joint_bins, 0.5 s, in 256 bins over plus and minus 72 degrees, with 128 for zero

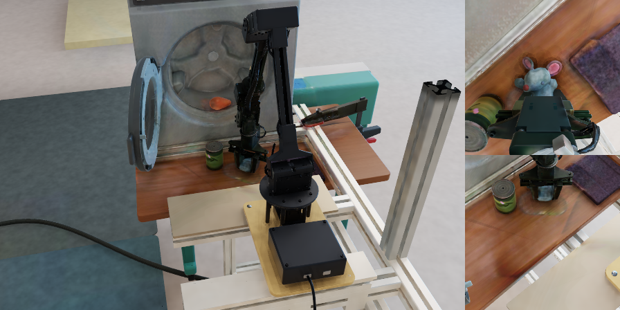R joints 3 27 38 1 24 39, 262 15 15, -1 1 -100, -60 -80 0, 27. Camera -591 216 716, 78 -15 -61, -20 -98 -1

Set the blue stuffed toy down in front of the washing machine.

128 108 127 128 148 129 109
